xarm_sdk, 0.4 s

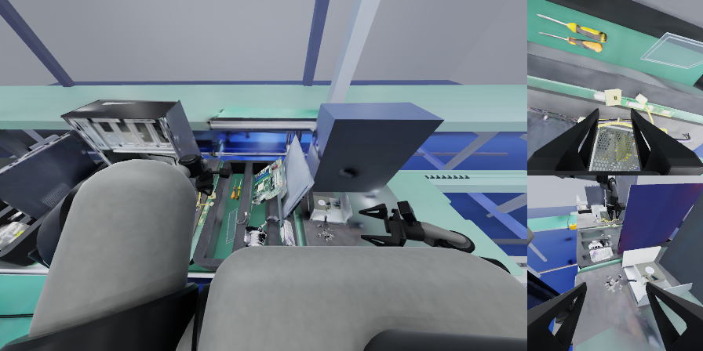R 291 -266 137, 32 88 -34, 94 -34 0, 90. L 499 327 54, -1 0 -100, -97 -25 0, 50. Base. Camera 63 62 603, 70 1 -72, 1 -100 -1
right.set_servo_cartesian([290.6, -266.2, 137.0, 179.2, -69.9, 70.9])
right.set_gripper_position(845)
left.set_servo_cartesian([499.3, 326.5, 54.2, 179.7, 0.2, -75.5])
left.set_gripper_position(471)
base.move(0.0, 0.0, 0.0)

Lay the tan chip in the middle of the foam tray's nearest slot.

right.set_servo_cartesian([290.7, -266.2, 136.9, 179.2, -69.9, 70.9])
left.set_servo_cartesian([501.1, 324.3, 50.4, 179.6, 0.2, -75.2])
left.set_gripper_position(467)
